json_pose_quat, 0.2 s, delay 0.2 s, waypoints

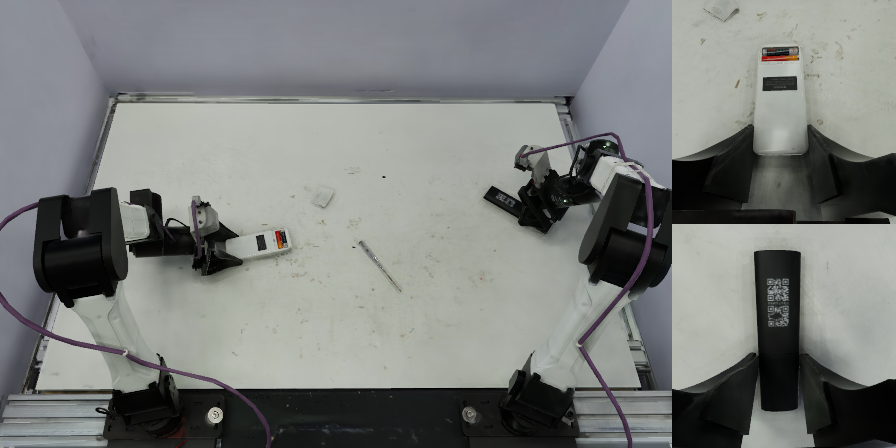R 417 -407 18, 38 47 -80, 78 -63 1, 40. L 330 217 18, 20 -93 -32, -98 -22 1, 54. Camera -164 12 939, 51 0 -86, -1 -100 0
{"right": {"position": [0.417, -0.407, 0.018], "rotation": [0.133, -0.854, -0.412, -0.289], "gripper": 0.040}, "left": {"position": [0.330, 0.217, 0.018], "rotation": [0.368, 0.635, -0.505, 0.454], "gripper": 0.054}}

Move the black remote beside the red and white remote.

{"right": {"position": [0.394, -0.398, 0.060], "rotation": [0.141, -0.860, -0.405, -0.278], "gripper": 0.000}, "left": {"rotation": [0.368, 0.637, -0.505, 0.451], "gripper": 0.013}}
